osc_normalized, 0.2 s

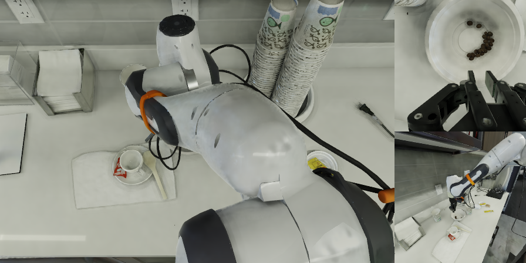R 656 277 88, 1 2 -100, -47 88 1, 23. Camera 204 157 893, 44 7 -89, 14 -99 -1

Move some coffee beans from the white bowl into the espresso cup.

[-0.003, -0.003, 0.002, 0.000, 0.000, 0.000, 0.46]
